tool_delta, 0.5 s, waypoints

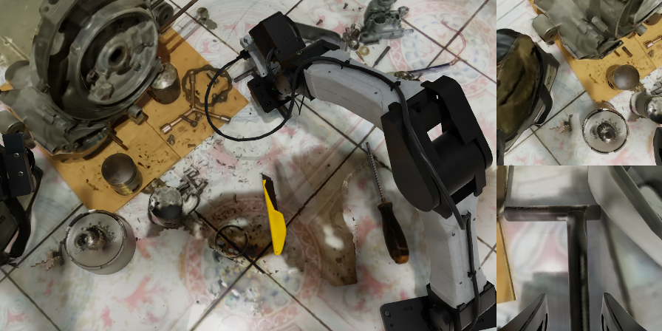R 41 847 453, -22 92 32, 84 1 55, 36. L -314 548 194, -8 88 47, 99 0 17, 98. Camera 862, 0 94 33, 100 0 0

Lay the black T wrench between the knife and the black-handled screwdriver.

R498501466501501496464 L500500500500500500501
